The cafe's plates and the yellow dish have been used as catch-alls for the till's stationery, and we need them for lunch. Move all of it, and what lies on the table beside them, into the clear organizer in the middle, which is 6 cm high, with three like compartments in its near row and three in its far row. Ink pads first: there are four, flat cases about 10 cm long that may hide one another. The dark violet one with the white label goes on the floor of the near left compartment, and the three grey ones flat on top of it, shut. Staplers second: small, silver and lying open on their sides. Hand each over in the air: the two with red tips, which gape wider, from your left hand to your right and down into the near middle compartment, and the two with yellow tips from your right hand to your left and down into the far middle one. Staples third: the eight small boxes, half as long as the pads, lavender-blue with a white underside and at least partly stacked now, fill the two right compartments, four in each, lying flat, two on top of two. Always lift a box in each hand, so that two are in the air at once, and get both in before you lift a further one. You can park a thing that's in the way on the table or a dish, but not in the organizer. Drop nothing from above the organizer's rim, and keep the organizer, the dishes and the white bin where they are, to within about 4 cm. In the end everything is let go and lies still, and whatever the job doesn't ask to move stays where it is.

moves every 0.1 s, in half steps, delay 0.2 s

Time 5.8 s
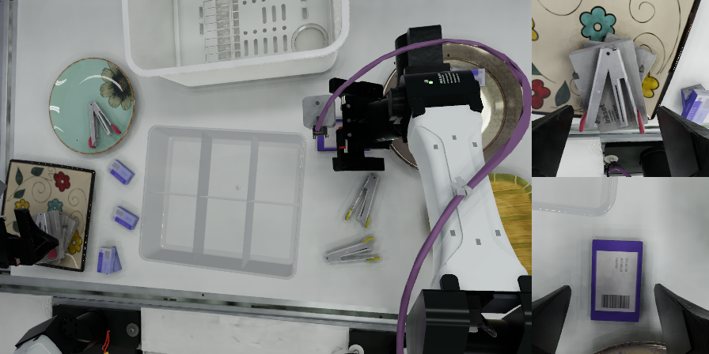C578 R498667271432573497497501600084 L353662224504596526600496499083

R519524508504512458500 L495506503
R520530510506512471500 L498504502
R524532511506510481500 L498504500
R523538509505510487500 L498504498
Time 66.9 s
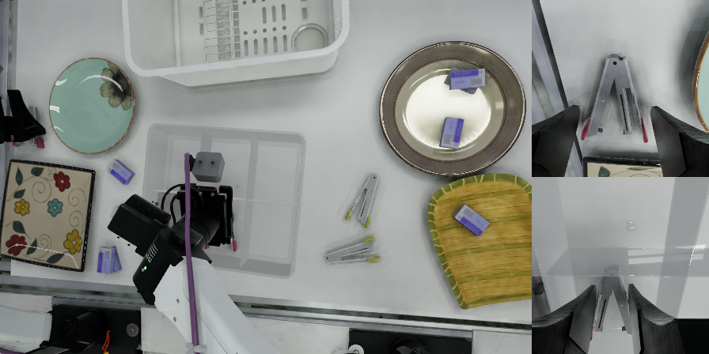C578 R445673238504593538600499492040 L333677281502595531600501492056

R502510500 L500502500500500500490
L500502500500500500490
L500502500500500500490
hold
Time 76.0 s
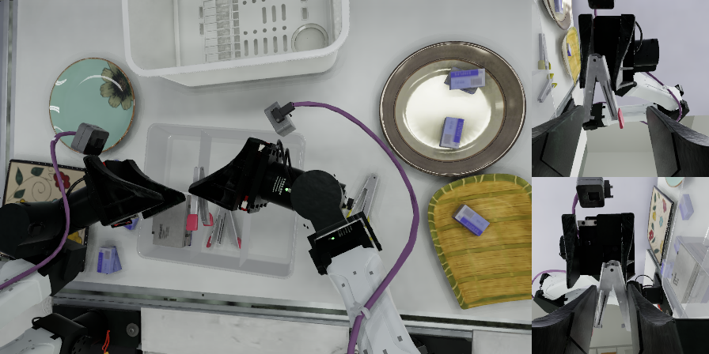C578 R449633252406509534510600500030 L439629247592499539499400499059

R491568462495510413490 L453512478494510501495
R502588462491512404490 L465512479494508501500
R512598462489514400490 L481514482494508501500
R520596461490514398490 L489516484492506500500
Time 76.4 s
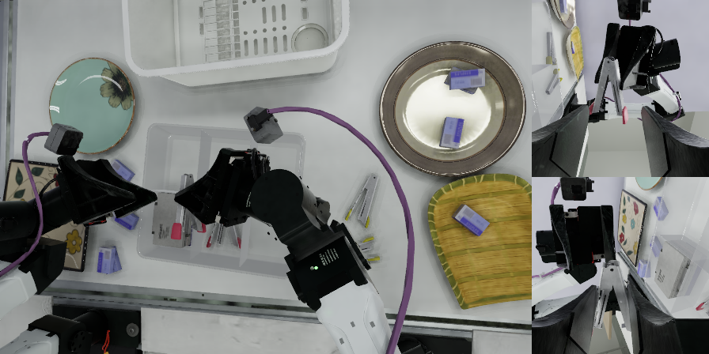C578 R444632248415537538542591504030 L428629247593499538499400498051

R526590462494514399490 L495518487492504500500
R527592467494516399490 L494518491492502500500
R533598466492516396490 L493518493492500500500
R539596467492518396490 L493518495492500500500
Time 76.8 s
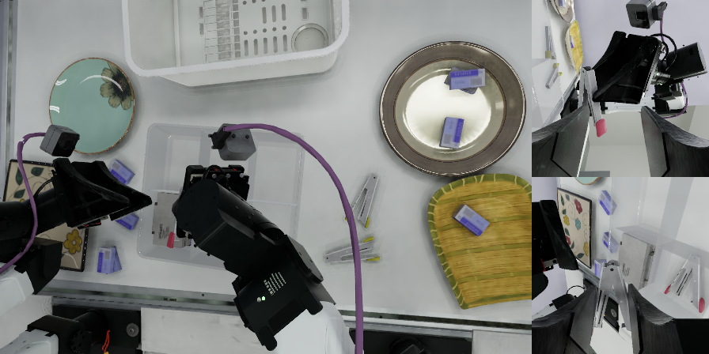C578 R441639244439568541575566502030 L427629246594498535499400498051

R545582470495516403490 L495516497492500500500
R548570473498516410490 L498510498
R552556476499514424490 L500506500
R551544480501514435490 L500506500
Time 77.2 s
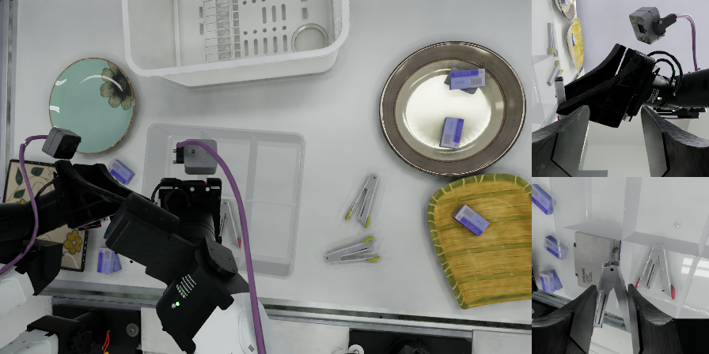C578 R439648241469586541594535499030 L427630245594499535499400500051

R549534481500514447490 L500504500
R544524484501512455490 L500504502
R537518487500510467490 L500504502
R535514489501508476490 L500504502
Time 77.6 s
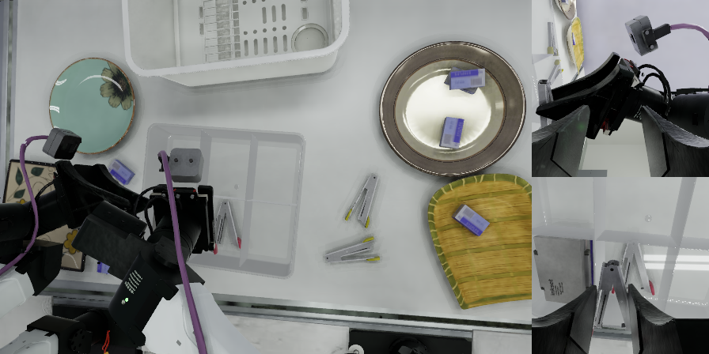C578 R441654239495591542600508495030 L427630245594499535499400500051

R531512490500506482490 L500504502
R526508491501506484490 L500504502
R522508492501504486490
R518508493500504488490
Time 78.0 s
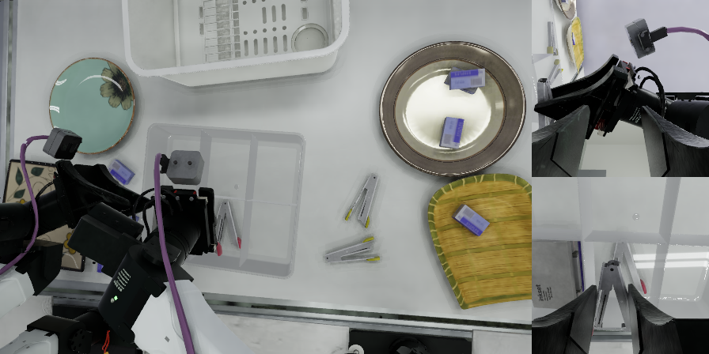C578 R443654238501591542600502493030 L427631245594500535499400501051

R511508494500502492490
R507504497
hold
hold
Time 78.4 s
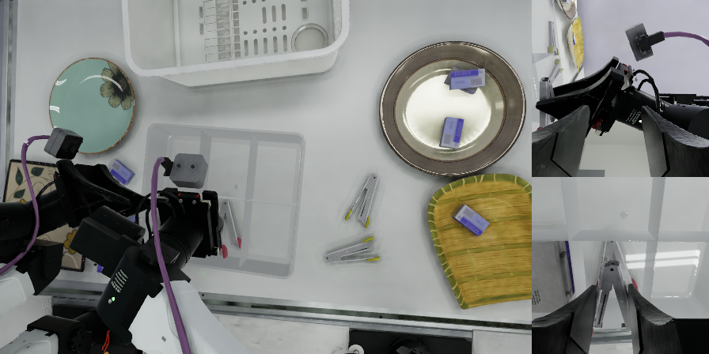C578 R446655237506591542600497492030 L427631245594500535499400502051

hold
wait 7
R496512501 L486500499
R496526501 L471500500
R496550501 L467500500
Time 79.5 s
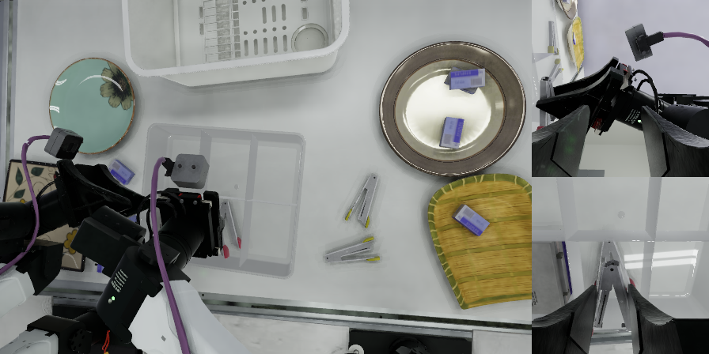C578 R446655237507591542600496492030 L426631245594500535499400502051

R498576498 L472500496
R503590496 L487500491
R498590498 L496498491
R496572501 L500498492
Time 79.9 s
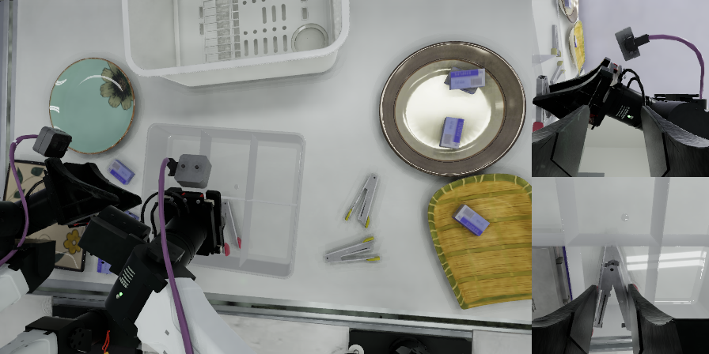C578 R445660237506590542600497491030 L421631246593500537499400502051

R494554501 L501500494
R496534501
R498524500
R503520496
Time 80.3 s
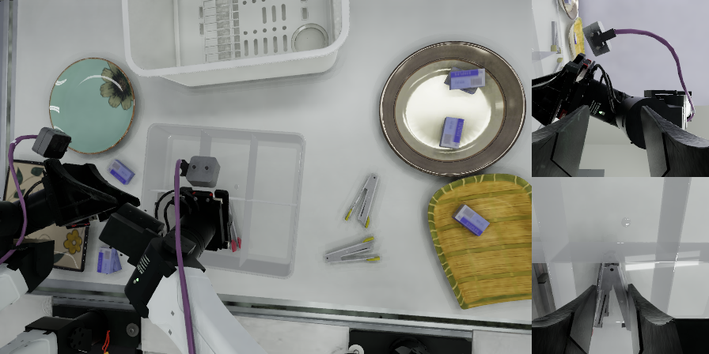C578 R445670238506590542600498491030 L421631245593500536499400502051

R507520493
R510522492496500497521
R512522492497500495521
R510518492497500495518
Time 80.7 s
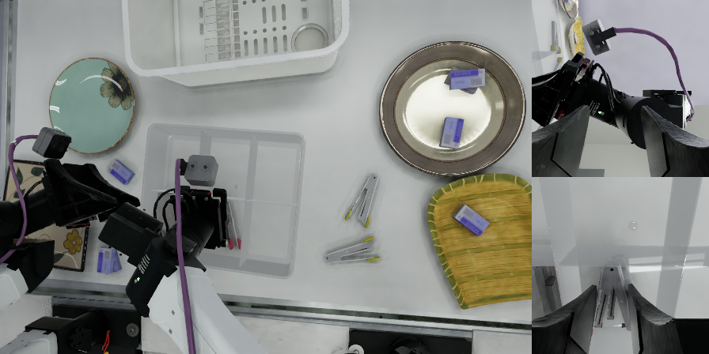C578 R444670238505590543600499491032 L421631245594500535499400502051

R505512495
R502506498
hold
hold
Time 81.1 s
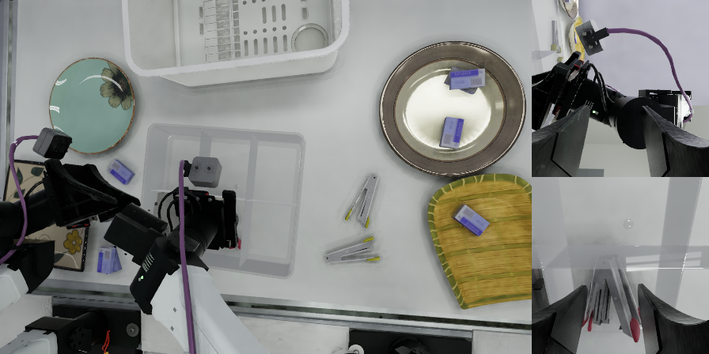C578 R445672237506590542600497492050 L421631245594500535499400503051

R500482500
R500466500
R500424500
R500384500
R534358505500504502500
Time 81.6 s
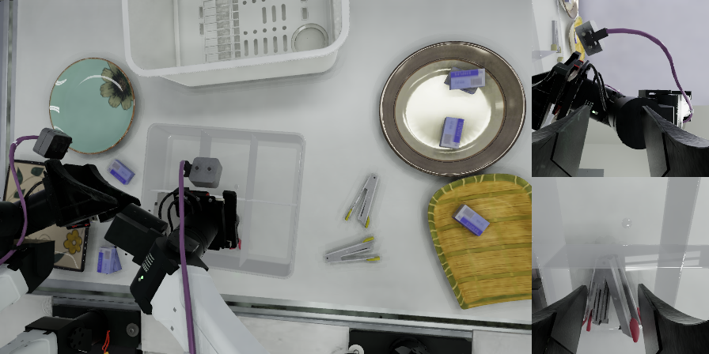C578 R445671237507591541600496492050 L421631245594500535499400503051

R575346505499508504500
R634368504496514501500
R667386511495518503500
R687436511493520503505
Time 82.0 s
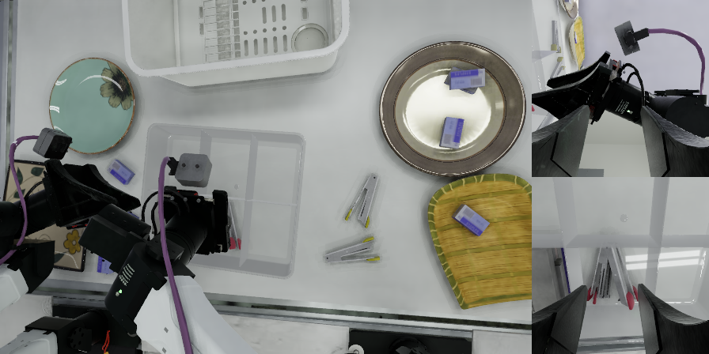C578 R450654238507590542599497489050 L421631245594500535499400503051

R689478503490518500505
R673518500488514500506
R656538505491512504500
R633552510496508507500
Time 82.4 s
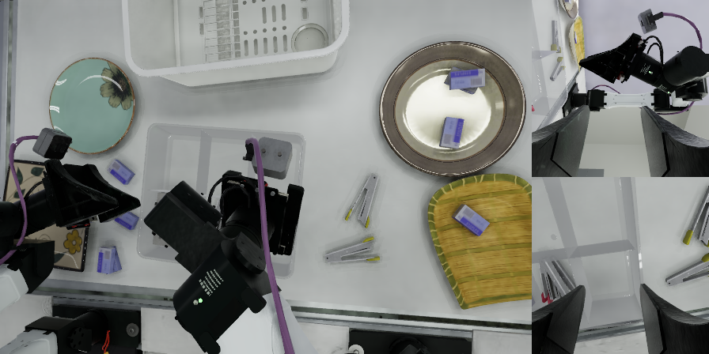C578 R481648241515592537596495474055 L421631245594500535499400502051

R613556516500506510500
R579548522504502511500
R558540526508498512500
R536528525510496512500
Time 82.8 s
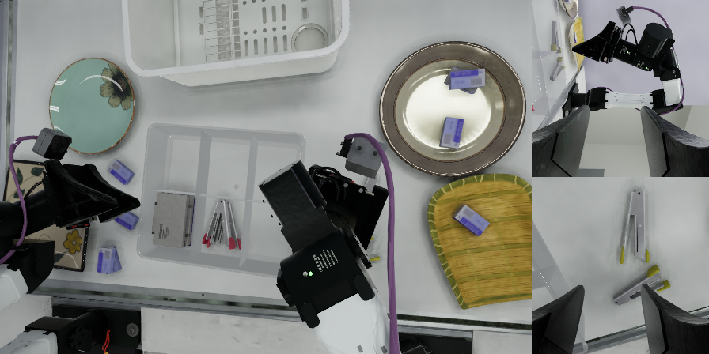C578 R502658240519594530593492465057 L421631245594500535499400502051

R526518524510496510500
R508500522510494510500
R500490520511494508500
R495484515509496508500
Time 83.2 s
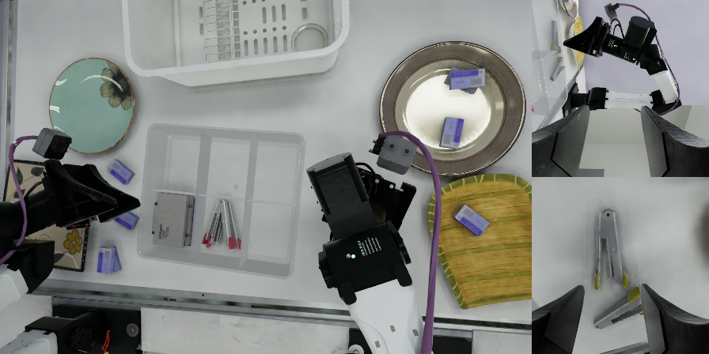C578 R510666241518594529593493463057 L421631245594500535499400502051

R494486511507496507500
R496486507507498507500
R496486507507498507500
R497486505505498505500
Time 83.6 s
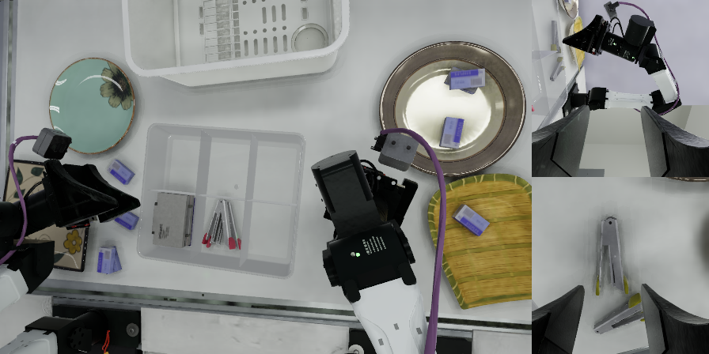C578 R510666242517594531593495464057 L421631245594500535499400502051

R497490504
R498496502
hold
hold
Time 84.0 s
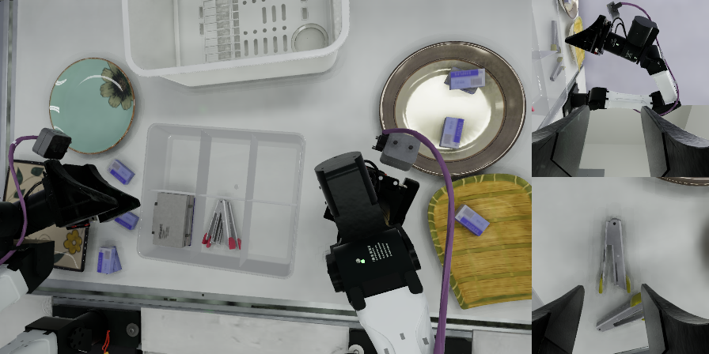C578 R510664243514593533594498465057 L421631245594500535499400502051

hold
R502514502
R501528504498504500500
R503550505
R505570503492506498500
R506572501492506498500
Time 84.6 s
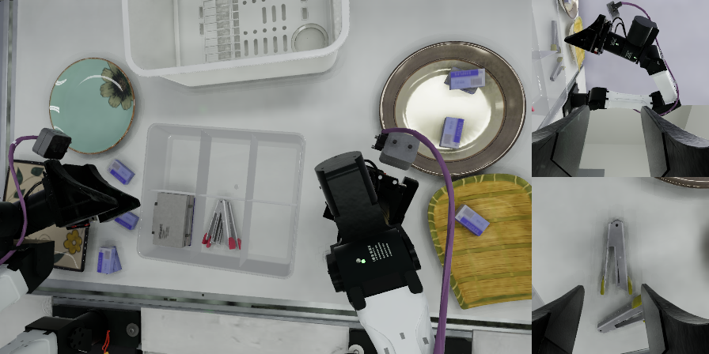C578 R509666244514593534594499465057 L421631245594500535499400502051

R503558505494506499500
R499536506
R499520506
R500514502
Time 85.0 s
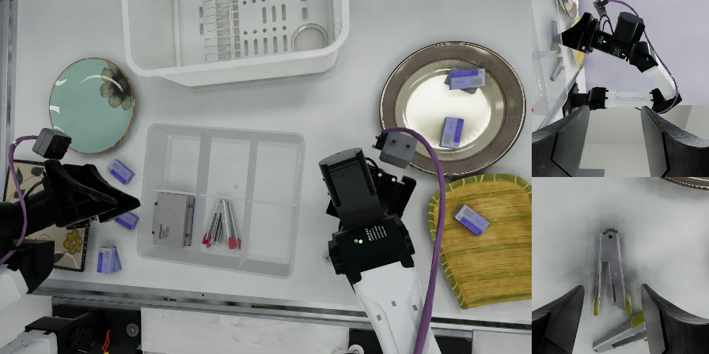C578 R510674243515594530593496464057 L421631245594500535499400502051

R501514496
R504514493
R504516493
R504514493496504499460
